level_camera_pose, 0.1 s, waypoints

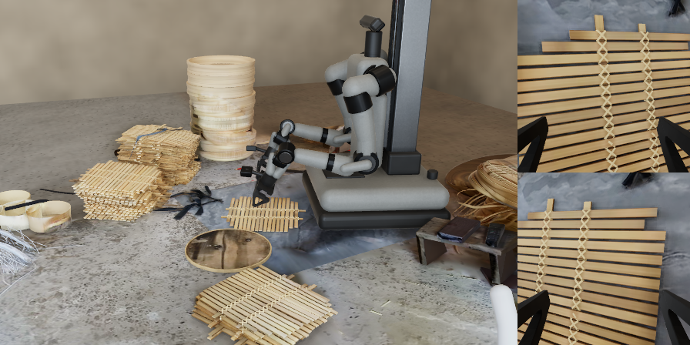R 0 791 2108, -49 82 -29, -5 31 95, 90. L -8 796 1906, -44 83 34, 15 -31 94, 90. Base. Camera 908, 0 34 94, 100 0 0
R500698777451582471495531595090 L498699726456583534515469594090 B500500500

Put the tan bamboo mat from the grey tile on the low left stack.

R503702778453583471495531595089 L501703723456582536516468593089 B500500501
